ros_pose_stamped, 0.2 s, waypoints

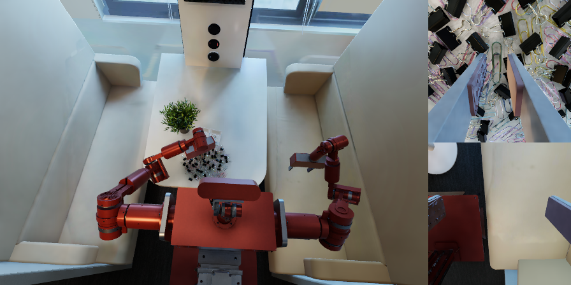R 331 -419 90, 4 0 -100, -2 -100 0, 94. L 390 119 28, 0 0 -100, 49 -87 0, 19. Camera -105 40 1201, 46 0 -89, 5 -100 2
right_pose: {position: {x: 0.3311, y: -0.4187, z: 0.0898}, orientation: {x: 1.000, y: -0.011, z: 0.022, w: 0.002}}
right_gripper: {position: 0.0940}
left_pose: {position: {x: 0.3898, y: 0.1195, z: 0.0285}, orientation: {x: 0.968, y: 0.252, z: 0.002, w: 0.001}}
left_gripper: {position: 0.0189}

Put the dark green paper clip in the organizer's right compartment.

right_pose: {position: {x: 0.3308, y: -0.4188, z: 0.0895}, orientation: {x: 1.000, y: -0.011, z: 0.022, w: 0.002}}
left_pose: {position: {x: 0.3897, y: 0.1206, z: 0.0275}, orientation: {x: 0.968, y: 0.252, z: 0.002, w: 0.001}}
left_gripper: {position: 0.0000}
